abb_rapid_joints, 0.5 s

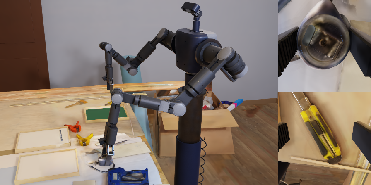R joints -57 64 88 -104 34 134 12, 458 -411 95, -1 2 -100, 0 -100 -2, 74. L joints -135 -93 107 -60 -7 93 -20, 697 376 20, 21 1 -98, 6 -100 1, 55. Camera 992 1673 868, -32 -88 -34, -94 35 0
T_ROB_R: MoveAbsJ [-56.8,63.7,88.1,-103.8,34.3,134.5,11.9], vmax, fine, tool0;
T_ROB_R: g_MoveTo 73.9;
T_ROB_L: MoveAbsJ [-135.1,-92.5,107.4,-60.5,-6.8,92.7,-20.0], vmax, fine, tool0;
T_ROB_L: g_MoveTo 55.3;

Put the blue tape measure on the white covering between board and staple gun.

T_ROB_L: MoveAbsJ [-135.0,-92.3,107.2,-63.2,-6.9,95.4,-20.1], vmax, fine, tool0;
T_ROB_L: g_MoveTo 49.9;
